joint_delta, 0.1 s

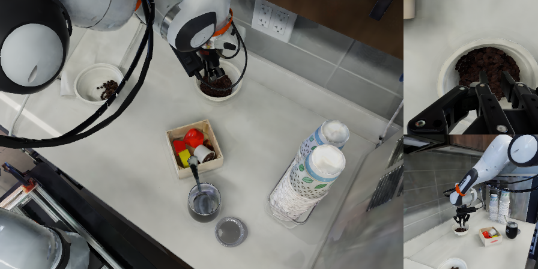R joints 21 29 -19 -109 15 139 16, 636 41 92, 3 1 -100, 37 93 2, 19. Camera 170 -318 852, 35 29 -89, 64 -76 0

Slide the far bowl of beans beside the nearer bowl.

R505510495518494471509499
